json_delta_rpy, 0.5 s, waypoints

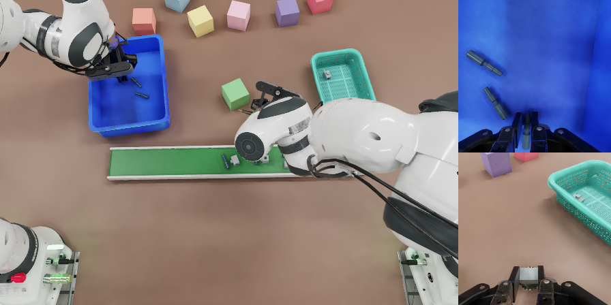R 425 -132 30, 65 -29 -71, -40 -92 1, 23. L 535 353 20, 0 0 -100, -22 98 0, 13. Camera -86 0 1038, 34 2 -94, 0 -100 -2

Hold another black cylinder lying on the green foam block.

{"right": {"position": {"x": -2.0, "y": -0.1, "z": -4.0}, "rotation": {"roll": 0.3, "pitch": 0.0, "yaw": 0.5}, "grip": 0.00}, "left": {"position": {"x": 0.1, "y": -0.1, "z": -0.2}, "rotation": {"roll": 0.0, "pitch": 0.0, "yaw": 0.1}, "grip": 0.00}}
